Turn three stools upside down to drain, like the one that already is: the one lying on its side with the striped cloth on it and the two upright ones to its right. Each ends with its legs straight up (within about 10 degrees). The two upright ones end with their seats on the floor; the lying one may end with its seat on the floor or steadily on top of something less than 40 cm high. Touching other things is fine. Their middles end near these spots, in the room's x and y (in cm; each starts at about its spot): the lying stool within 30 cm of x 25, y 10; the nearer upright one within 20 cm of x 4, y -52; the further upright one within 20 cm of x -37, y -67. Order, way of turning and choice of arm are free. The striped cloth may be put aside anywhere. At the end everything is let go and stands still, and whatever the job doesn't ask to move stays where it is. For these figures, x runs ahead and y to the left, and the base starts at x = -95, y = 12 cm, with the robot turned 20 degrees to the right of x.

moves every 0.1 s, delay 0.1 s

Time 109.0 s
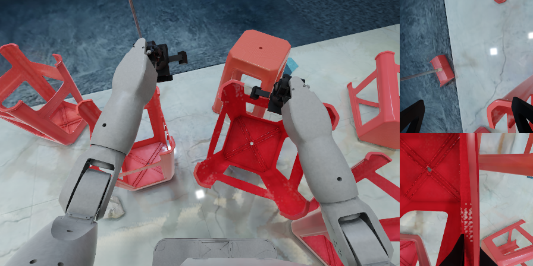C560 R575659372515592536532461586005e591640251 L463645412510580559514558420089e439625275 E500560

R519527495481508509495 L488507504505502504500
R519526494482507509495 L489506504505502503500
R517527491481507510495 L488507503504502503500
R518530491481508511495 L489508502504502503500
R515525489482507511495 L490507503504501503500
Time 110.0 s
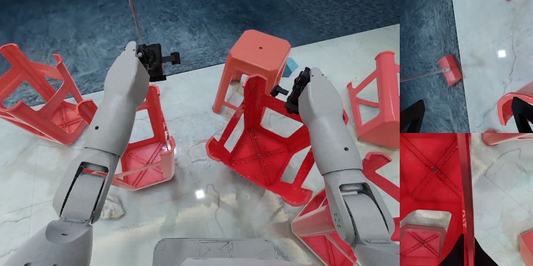C560 R598678377508599509554488583005e592633265 L458645414512576564512563423089e436625273 E500560

R495517484487502511495e508494507 L494506502503501503500
R494514483487502510495 L494506502503501503500
R496510481488502509495 L495507501502501503500
R496509482489502509495 L495507501502501503500
R495510482488503509495 L495507501503501503500
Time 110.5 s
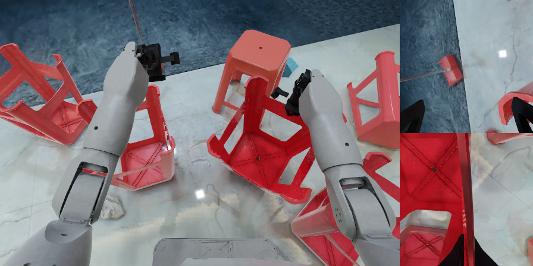C560 R599683378505600506556492583005e593631267 L457645414512575565512563424089e435625273 E500560

R494512481488503509495 L494506501503501504500
R493511481488502510495 L495507500501501503500
R492510481488502510495e509496504 L498504500
R490507482489502510495e509496503
R491503481489502510495
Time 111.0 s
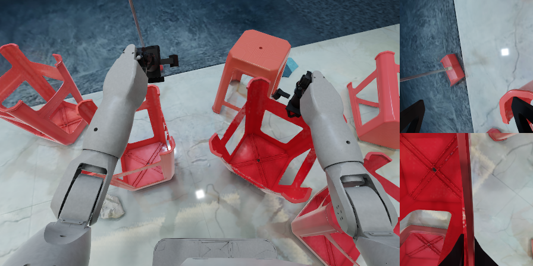C560 R601686378504600503557495582005e593630268 L456647414511574566510565425089e435625273 E500560

R491503481490501509495
R491504481490501509495
R490504481489502509495
R490504480489502509495
R490503482491501508495
